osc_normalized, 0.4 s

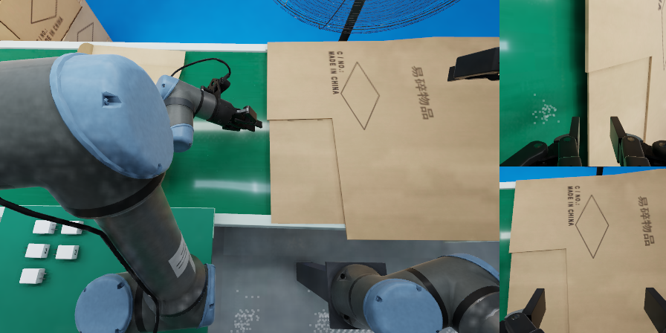R 370 -345 423, 48 -1 -88, -3 -100 -1, 87. L 492 -3 4, 0 -77 -64, 1 -64 77, 30. Camera 109 4 760, 31 1 -95, 2 -100 -1

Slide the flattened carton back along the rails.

[0.000, 0.000, 0.000, 0.000, 0.000, 0.000, -1.00, 0.023, -0.092, -0.113, 0.000, 0.000, 0.000, 0.33]
